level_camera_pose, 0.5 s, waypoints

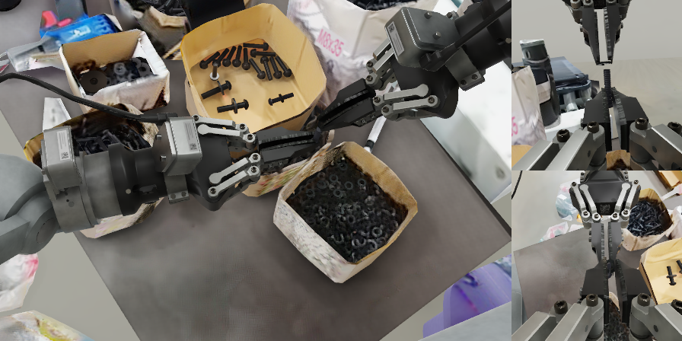R 128 583 323, -70 70 -16, -23 -1 97, 10. L 115 618 318, 97 -7 24, 24 0 -97, 5. Camera 860, 9 90 42, 99 -10 0
R532646331430570484477499597010 L529654330597493524524500403005

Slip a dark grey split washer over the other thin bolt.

R531647330430569484477500597000 L529654330597493524524500403000
